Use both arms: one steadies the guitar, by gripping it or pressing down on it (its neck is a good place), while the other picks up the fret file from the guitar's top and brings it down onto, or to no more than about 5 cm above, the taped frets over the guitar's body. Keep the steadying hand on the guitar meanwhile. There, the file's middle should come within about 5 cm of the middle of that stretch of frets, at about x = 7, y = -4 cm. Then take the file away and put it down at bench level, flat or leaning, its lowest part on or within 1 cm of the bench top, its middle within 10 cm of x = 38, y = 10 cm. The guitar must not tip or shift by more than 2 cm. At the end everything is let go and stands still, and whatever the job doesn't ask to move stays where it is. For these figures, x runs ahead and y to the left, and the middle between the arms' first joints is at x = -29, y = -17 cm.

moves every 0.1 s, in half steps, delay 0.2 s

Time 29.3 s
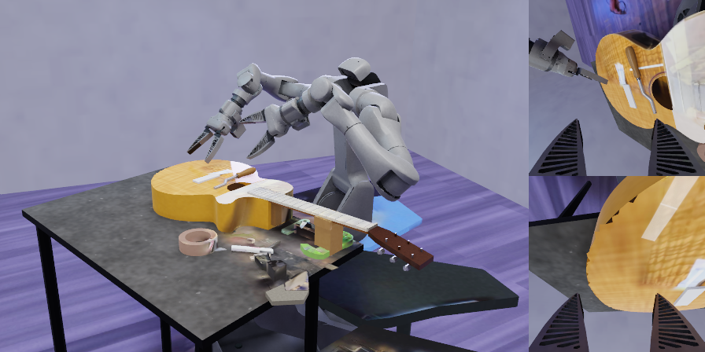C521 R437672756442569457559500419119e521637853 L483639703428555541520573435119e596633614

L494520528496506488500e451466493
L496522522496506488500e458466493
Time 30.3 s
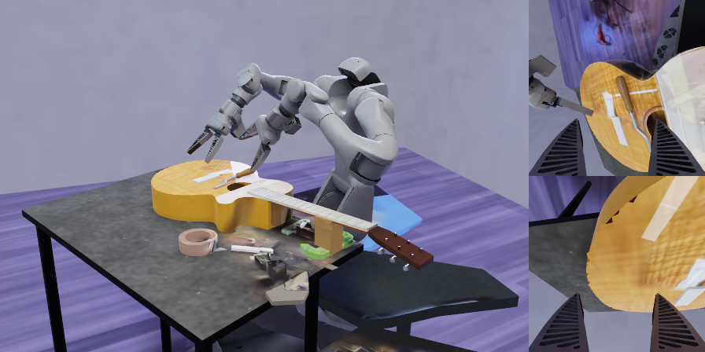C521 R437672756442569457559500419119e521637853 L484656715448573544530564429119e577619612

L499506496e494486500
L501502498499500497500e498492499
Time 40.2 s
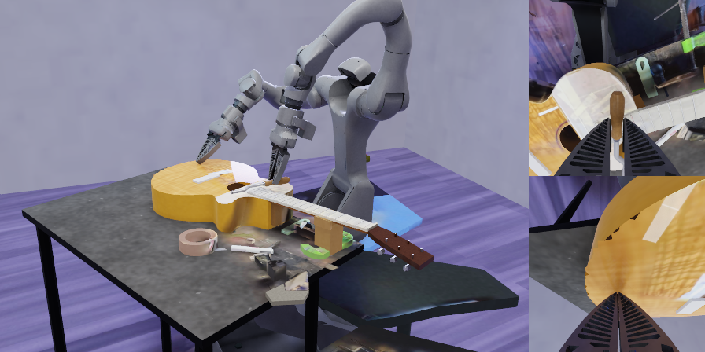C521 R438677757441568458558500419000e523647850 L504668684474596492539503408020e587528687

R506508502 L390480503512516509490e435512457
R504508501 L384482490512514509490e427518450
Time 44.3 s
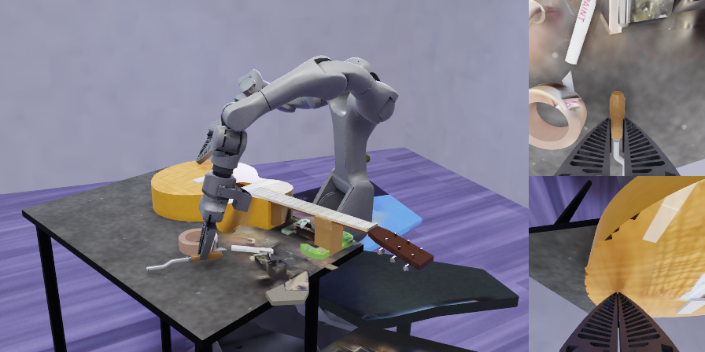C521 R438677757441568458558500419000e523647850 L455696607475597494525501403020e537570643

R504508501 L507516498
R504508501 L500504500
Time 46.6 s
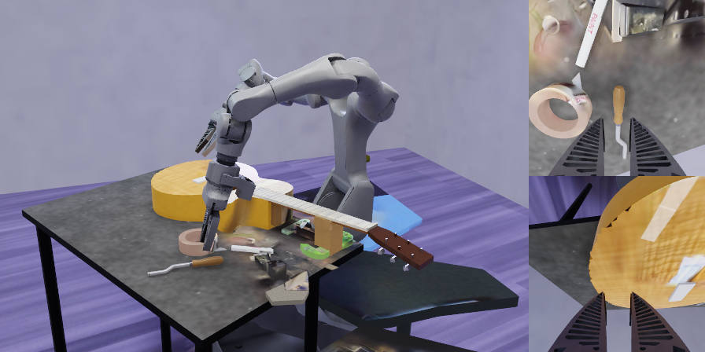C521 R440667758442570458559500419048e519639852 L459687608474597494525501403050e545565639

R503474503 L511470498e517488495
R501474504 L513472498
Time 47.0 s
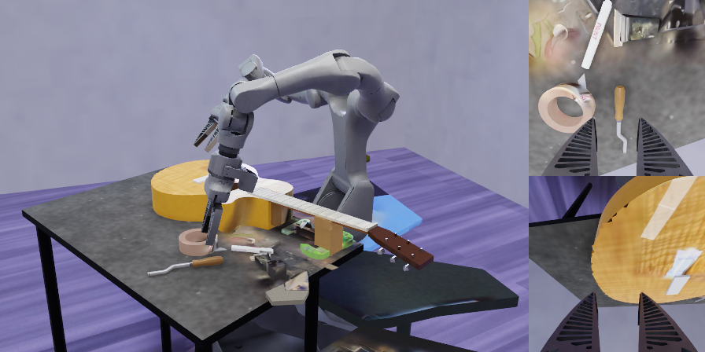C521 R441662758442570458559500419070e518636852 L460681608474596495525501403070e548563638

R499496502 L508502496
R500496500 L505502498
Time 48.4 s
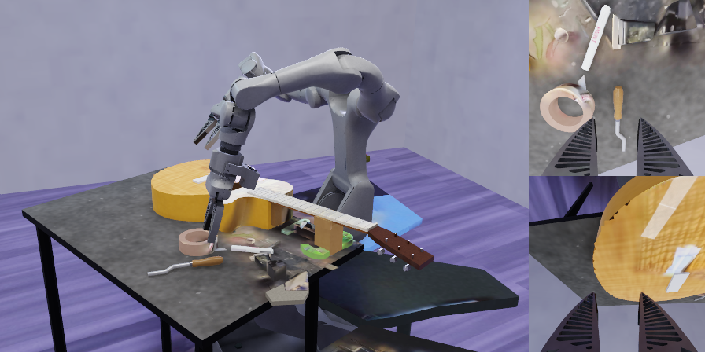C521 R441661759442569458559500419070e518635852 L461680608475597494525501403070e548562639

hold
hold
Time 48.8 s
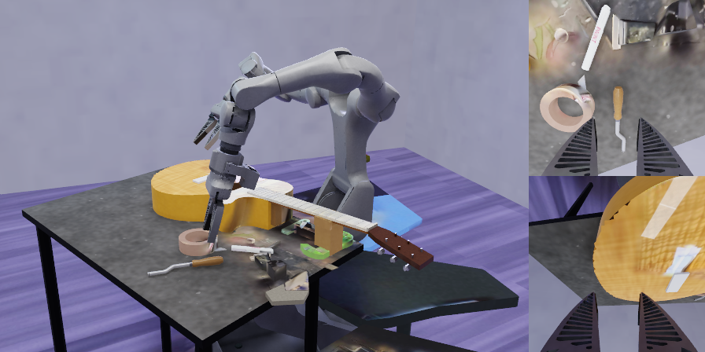C521 R441661759442569458559500419070e518635852 L461680608475597494525501403070e548562639

done
